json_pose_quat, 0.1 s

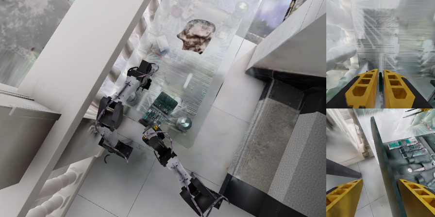R 179 159 15, 30 67 -68, 92 -39 1, 67. L 441 334 13, 16 1 -99, 2 -100 -1, 9. Camera 226 88 1043, 12 6 -99, 46 -89 0
{"right": {"position": [0.179, 0.159, 0.015], "rotation": [0.214, -0.765, -0.507, -0.335], "gripper": 0.067}, "left": {"position": [0.441, 0.334, 0.013], "rotation": [0.004, -0.997, -0.009, -0.082], "gripper": 0.009}}

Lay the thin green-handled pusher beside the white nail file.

{"right": {"position": [0.171, 0.142, -0.009], "rotation": [0.205, -0.774, -0.510, -0.314], "gripper": 0.066}, "left": {"position": [0.439, 0.335, 0.025], "rotation": [-0.001, -0.997, -0.005, -0.075]}}
